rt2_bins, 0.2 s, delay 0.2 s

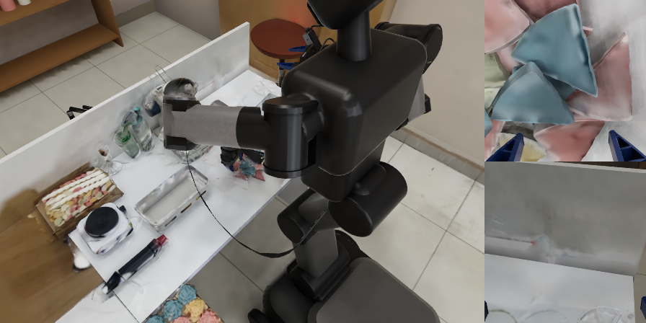R 431 -320 256, 92 26 -30, 28 -96 3, 102. L 313 75 28, 4 -14 -99, -27 95 -15, 56. Camera -276 610 1011, 45 -44 -77, -70 -72 0

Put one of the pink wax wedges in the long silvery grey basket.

0 128 128 128 128 128 128 0 128 128 129 128 128 129 137
